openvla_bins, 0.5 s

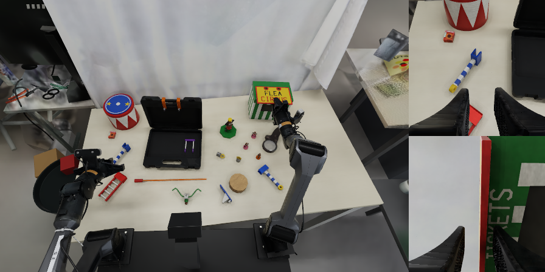R 346 -162 1039, -13 -84 53, 0 53 85, 26. L -365 96 802, -7 -25 97, 99 -9 5, 24. Camera 950, 0 -54 -84

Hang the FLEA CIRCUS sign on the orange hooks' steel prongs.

128 128 128 128 128 129 0 128 128 128 128 128 128 65
